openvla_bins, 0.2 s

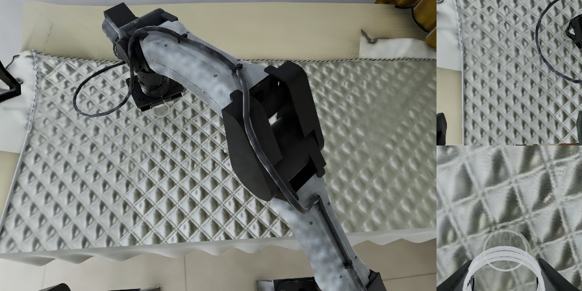R -142 -106 616, -15 20 97, 89 -39 22, 45. L -304 -69 317, -4 -1 100, 100 -4 4, 98. Camera 556, 3 -44 -90

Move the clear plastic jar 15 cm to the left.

128 128 128 128 128 128 110 128 128 128 128 128 128 255
